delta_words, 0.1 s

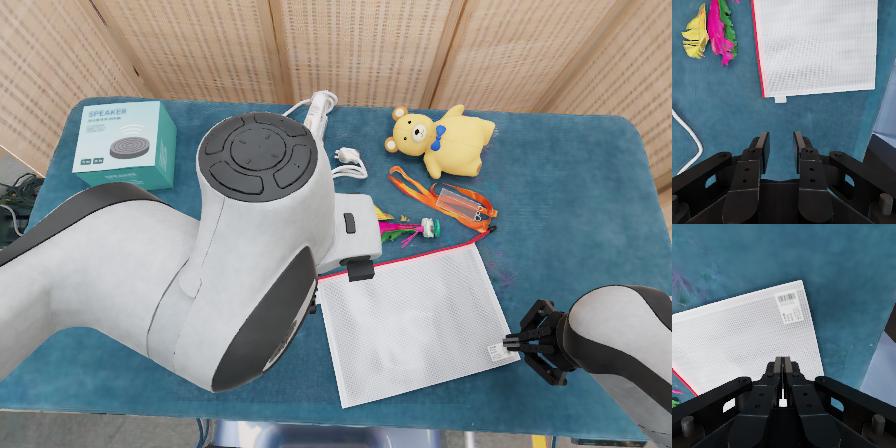R 303 649 42, -35 93 3, -4 1 -100, 1. L -42 515 125, 1 100 2, 14 2 -99, 23. Camera 754, 0 93 36, 100 0 0

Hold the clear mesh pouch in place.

R right 9 down 43 away 8 tipnear 1 ccw 1 tipright 1 close 1 L right 85 down 33 away 32 tipnear 1 ccw 6 open 1
